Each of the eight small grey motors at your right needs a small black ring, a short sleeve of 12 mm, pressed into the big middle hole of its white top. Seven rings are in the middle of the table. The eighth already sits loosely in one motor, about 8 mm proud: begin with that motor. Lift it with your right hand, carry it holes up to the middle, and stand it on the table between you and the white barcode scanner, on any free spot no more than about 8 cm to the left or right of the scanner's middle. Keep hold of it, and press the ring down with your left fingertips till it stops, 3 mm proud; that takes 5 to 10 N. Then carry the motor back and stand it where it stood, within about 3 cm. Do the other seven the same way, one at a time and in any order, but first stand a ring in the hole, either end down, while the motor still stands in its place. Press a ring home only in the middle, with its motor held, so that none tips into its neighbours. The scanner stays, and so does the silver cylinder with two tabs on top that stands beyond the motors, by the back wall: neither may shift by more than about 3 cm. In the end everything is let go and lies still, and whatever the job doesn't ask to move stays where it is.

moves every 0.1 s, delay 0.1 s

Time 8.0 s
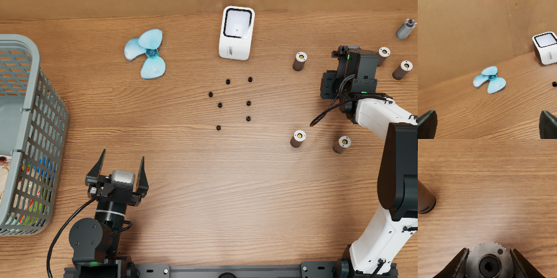C571 R574714368500573569600501499030 L449679305513505599594530486065

R459468485507481499490 L536521510492524496460
R460471484507480499490 L538519508492527496462
R460471483507479500490 L538518506492528496482
R460472483507478500490 L537518504491528496500
R459472483508478500490 L535513504492528497500
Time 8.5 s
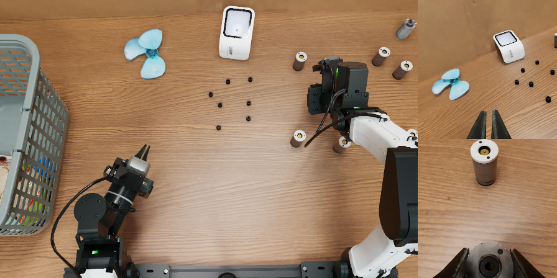C571 R561711358485572567598501521030 L460686311539514591588523459003

R458473482508477500490 L534505505494528497500
R458474482508477501490 L533495508498528498500
R459475482508477501490 L531492509500528499500
R458476481507477501490 L531492509501528499500
R458477480507476501490 L531493508502529500500
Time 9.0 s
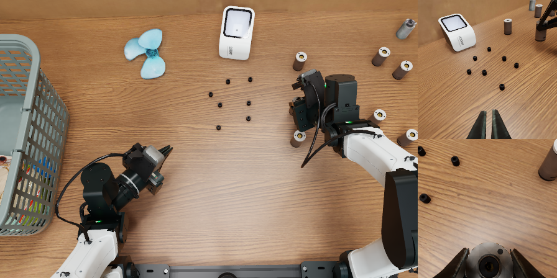C571 R547709347467572561589502545030 L471695313565526571572509431003

R458477480507476501490 L531494508501529500500
R458478480508477502490 L532495507502530501500
R458479479508477502490 L532495507503529501500
R458480478507478502490 L532495508504529500500
R459481478507478502490 L532495509505529500500
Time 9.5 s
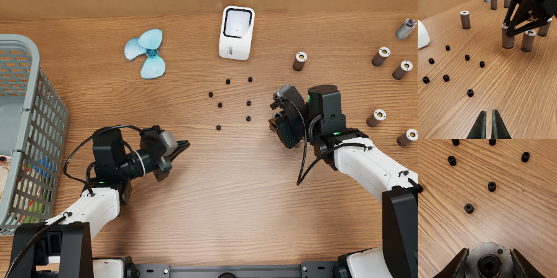C571 R535709337453572552576503565030 L480699317582533547550500413003

R459483479507479503490 L532496510506529500500
R459486478507480503490 L532496511507529500500
R463489480507483503490 L531496511509526499500
R467489484507485503490 L529495512511524498500
R474490492507488504490 L525495510510520497500
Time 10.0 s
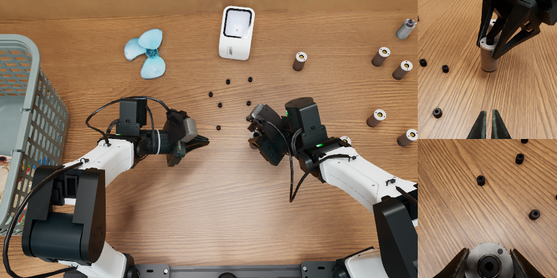C571 R520711325442572538557503582030 L492704320591539511517489402003

R479492496507490504490 L521495509510517497500
R484498499506492503490 L519496508509512496500
R488504500504493502490 L519497508509509496500
R490508501503494502490 L519498505506506496500
R491506502503495502490 L517498505505505496500
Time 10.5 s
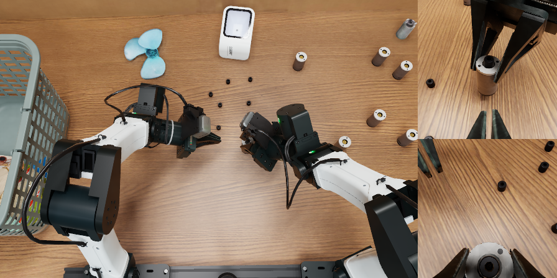C571 R516712323438570536551501586030 L498707321591540499502492400003

R492503502503496502490 L514498504503503496500
R492498503503496502490 L510498504501502496500
R491497503503496503490 L510498502500502497500
R491498504504496503490 L510500501499502497500
R492501503503496502490 L511501501499502497500
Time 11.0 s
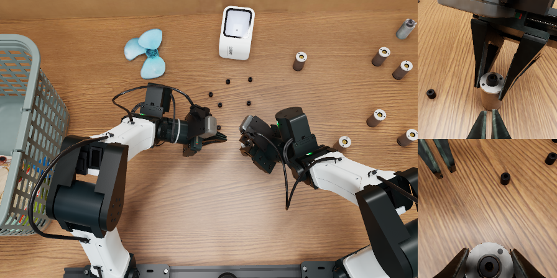C571 R515717323437569536550501587030 L502708323592539498499498400003

R493503502502497502490 L511503500499501497500
R494503501502497501490 L509501499
R495503500 L506502496497501498500
R496503499 L503503495496501499500
R496503499 L503502496498502499500
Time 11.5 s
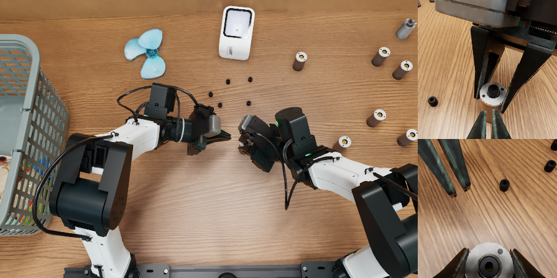C571 R515717324436567537549500587030 L504708324593538499499499400003

R496503499 L503502496
R496503499 L503502497
R497503499 L503501497
R497503499 L503499498
R498503499 L502497499
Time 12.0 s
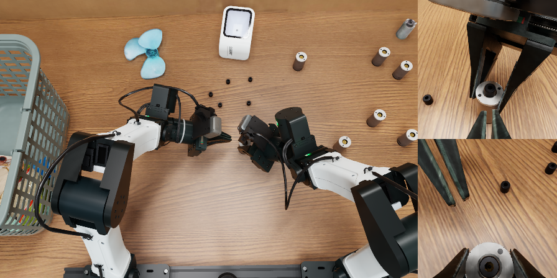C571 R514717324435567537548499588030 L504709323592538497499497400003

R498503499 L501497500
R498503499 L501497501
R498503499 L501497502
R498503499 L501498502
R498503499 L500498502
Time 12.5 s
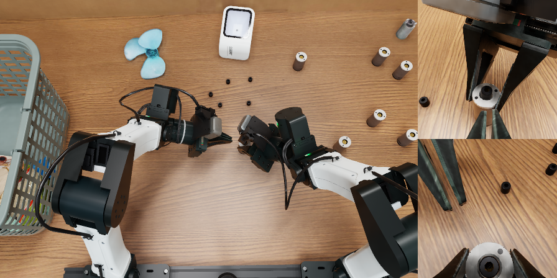C571 R514717324435566536548499588030 L505709322593537496497496400003

R499503499 L500498502
R499503499 L500498502
R499503499 L500498502
R499503499 L500499502
R499503499
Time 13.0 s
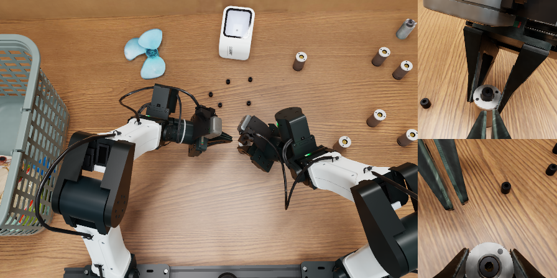C571 R514717324435566536548499588030 L505709323593537496497497400003

R499503499
R499503499
R499503499
R499502500 L512499500
R500500500500500500490 L525499499499499499500
L531504497
L528514493492497501500
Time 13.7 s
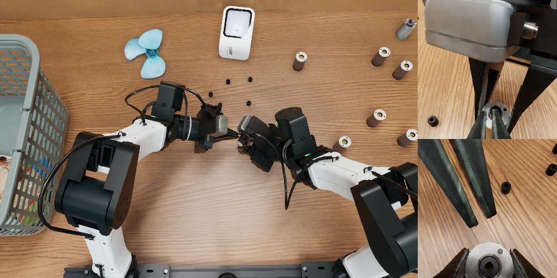C571 R514717324435566536548499588030 L511706325594534497495505400003

L513519493489496503500
L502518493489496504500
L497513495492496504500
L497511496495496503500
L496511496496497503500
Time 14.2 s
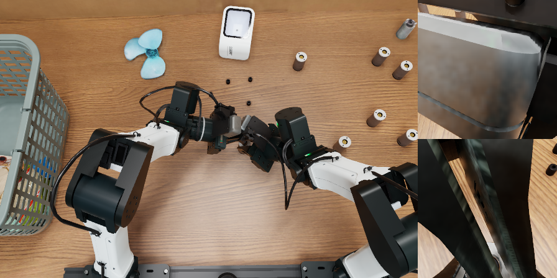C571 R514717324435566536548499588030 L517707324594533495495501400003

L496511495496497503500
L497513497497498503500
L498515498498498502500
L499515499
L498514498
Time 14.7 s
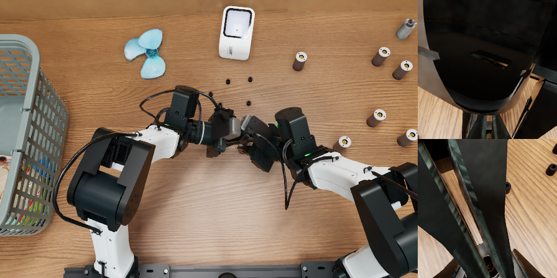C571 R514717324435566536548499588030 L516710323594535497497498400003

L497515497
L497517496498499502500
L496517496497499502500
L496515497497499503500
L496514497497499503500
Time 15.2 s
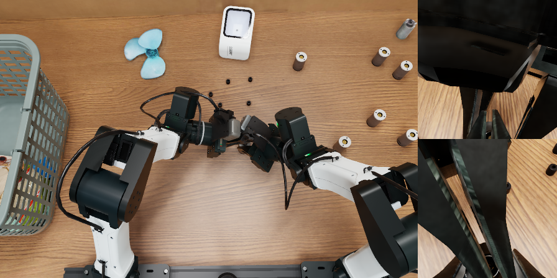C571 R514717324435566536548499588030 L516711323594533497497500400003

L496514497497499503500
L496514497497499503500
L496514497497499503500
L497513497497499503500
L497511498498499503500
L497510499499499503500
L497510499499498503500
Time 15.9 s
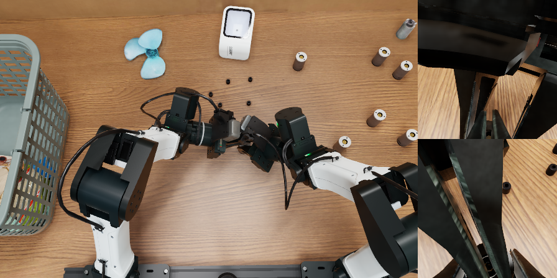C571 R514717324435566536548499588030 L516712323594533496496499400003

L497510499499498503500
L497510499498498503500
L500498499498498503507
L502487500498498503507
L503482500499498502500
R501498501 L498478500500499501506
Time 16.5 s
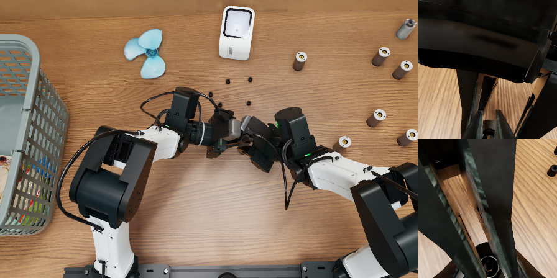C571 R514717324434566536547499588030 L516712323594535496497497400007

R502496501 L494474501502500499506
R502495502 L492471501503501498500
R504493505501503499490 L493469503505502496500
R506492507501504499490 L495467504506502495500
R506491508501505499490 L497464505508503494500
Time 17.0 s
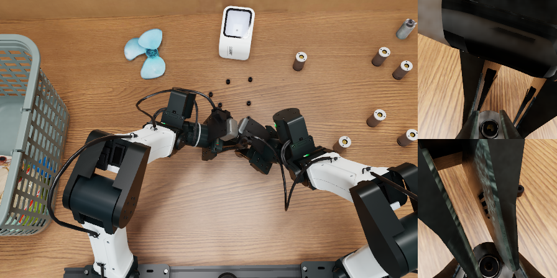C571 R512717322432566533544500590030 L512712321591540496500490401013

R506489509502505499490 L498462506509503493500
R506488510502505499490 L498460507510503492500
R506487511503505499490 L498458507510503492500
R506487511503505500490 L501458508511503492500
R505487512503505500490 L503458509512503491500
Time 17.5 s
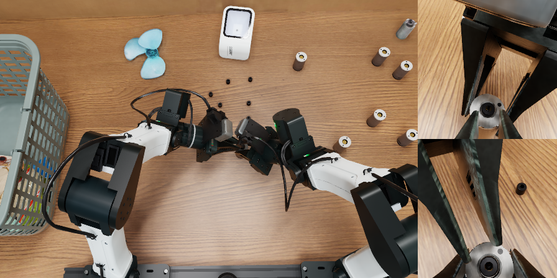C571 R512717321433567532543501590030 L509712320590542495501486401013

R505488511503505500490 L505458510512503491500
R505488512503505500490 L505459509512503491500
R505488511503505500490 L505458510512503491500
R504489510503504500490 L505459509512503491500
R502489510504502500490 L504463509510503492500
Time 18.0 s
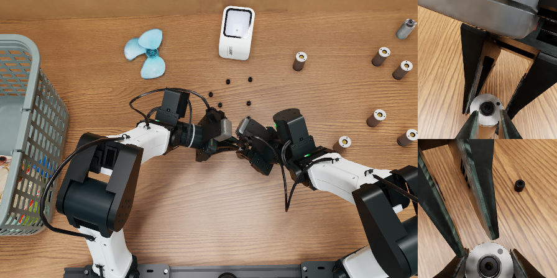C571 R513717321434568532545502589030 L509710320591541495500489401013

R500489509504501501490 L504474508508502494500
R499489508504500502490 L502486505504501497500
R497490506503500502490 L501496501
R496490504503499502490
R495491503502498503490
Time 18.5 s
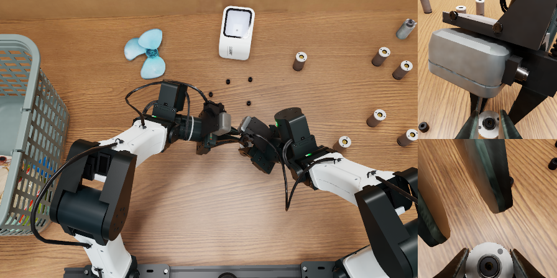C571 R515716322437569535548500588030 L510702322593535496497496400013

R496495501501498502490
R497498500
R497499499
R498499499
hold
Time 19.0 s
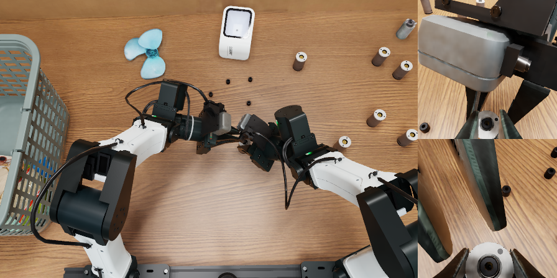C571 R514714324435567536548499588030 L510702322594535496497497400013

hold
hold
hold
hold
R505494503500502500490 L487497501
R510487507500504500490 L474494501
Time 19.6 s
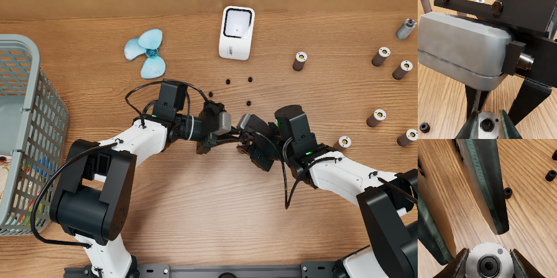C571 R514714324435567535547500588030 L510702322593536495497495400013

R519484515501509500490 L464491503504496499500
R525484523502512500490 L464489503508493498500
R530490526501514500490 L464492496506489498500
R533495526499516499490 L464500488501485499500
R534497526498518499490 L469506487497486499500
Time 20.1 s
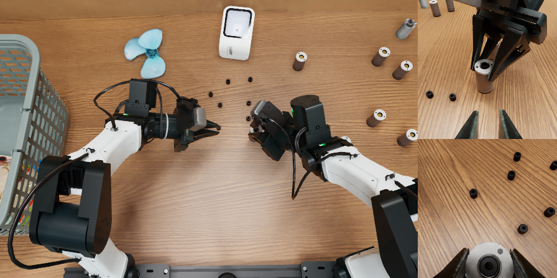C571 R522709331439566544557499582030 L495697325593536509509502400013

R534498527498519499490 L474509488493487500500
R535501527498520499490 L480511490493488500500
R536504527497520499490 L482512491493489501500
R536507526497521499490 L483512491493490501500
R536509527496522499490 L483512492493491501500
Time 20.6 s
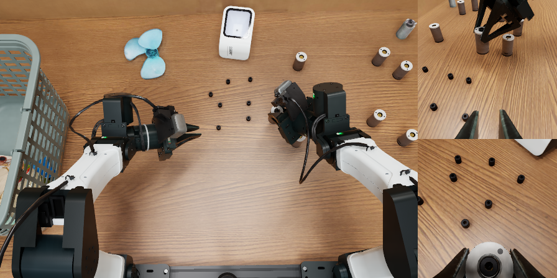C571 R535705342450565557574498567030 L485695323590535525525503403013

R537510527496522499490 L483512492494491500500
R538509528497523499490 L483512491495491500500
R538509528497523499490 L483512491495492500500
R538510527497523499490 L484512491495493500500
R539510527497523499490 L489513492495495500500
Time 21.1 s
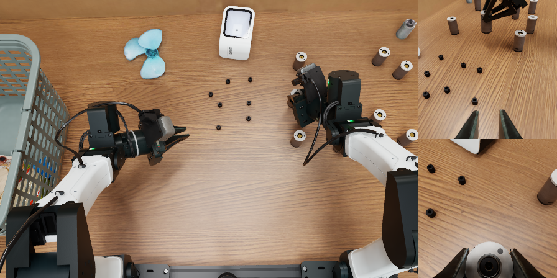C571 R548705353465565567589499546030 L478694322587535534536503407013

R539511527497524499490 L495514491494497500500
R539511527497523500490 L499514492494498500500
R539511527497523500490 L499513492494499500500
R541512526497522500490 L500513492494499500500
R541514525497522499490 L500513492495499500500
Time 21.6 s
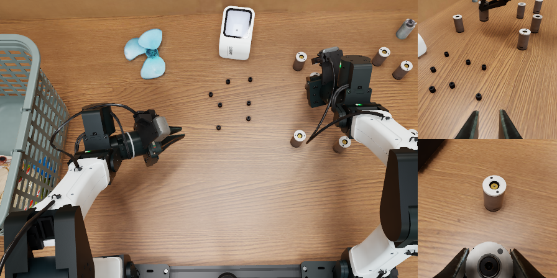C571 R561705365482565574597500523030 L476695322586535536538502407013

R536516521496519499490 L500511494496499500500
R532518517496517499490 L499507496
R526517513496514499490 L499504499
R523517510496512499490 L500503500
R519520507497510499490
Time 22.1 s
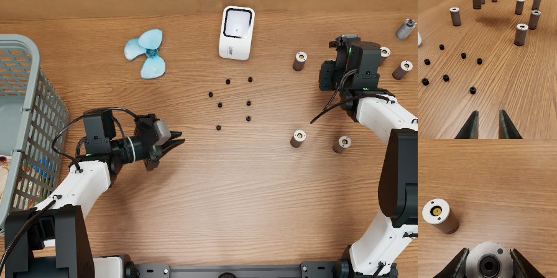C571 R572706374495566575600501505030 L476697320586537536539499408013

R517523505497510499490
R512526502497508499490 L500502499
R509524501497506499490
R507521500498505499490
R507518499498505499490
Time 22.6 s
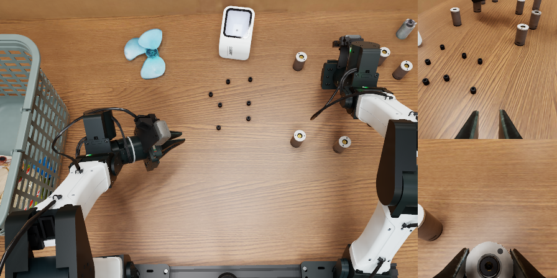C571 R575711376499566575600501500030 L476697320586537536539499408013

R507520498497505499490
R507523497496504499490
R507525496496504499490
R506524496497504498490
R505521496497504498490
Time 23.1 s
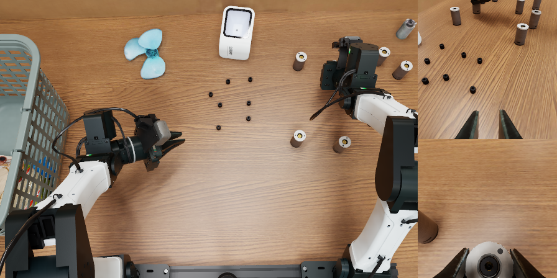C571 R576713377500566575600501500030 L476697320586537536539498408013

R505521494496504499490
R505521493495504499490
R505520493495504499490
R505519493496504499490
R505519493496504499490
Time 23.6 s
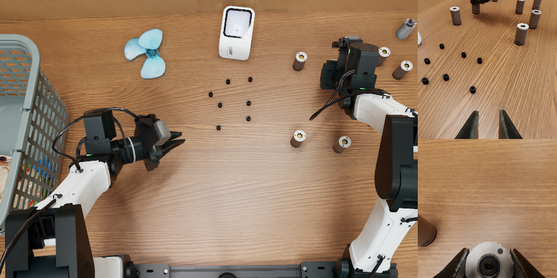C571 R576713377500565576600501499030 L476698320586537536539498408013

R504517493496503499490
R502513494497502499490
R501508495
R500505496
R499503497
